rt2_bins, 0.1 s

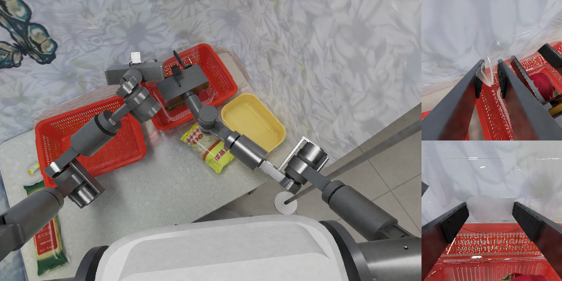R 721 101 154, 92 39 -3, 39 -92 2, 69. L 678 184 188, 72 3 -70, 1 -100 -3, 19. Camera 67 10 997, 35 -4 -93, -11 -99 0

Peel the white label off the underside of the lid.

0 128 128 127 128 129 128 102 130 128 129 128 127 126 255
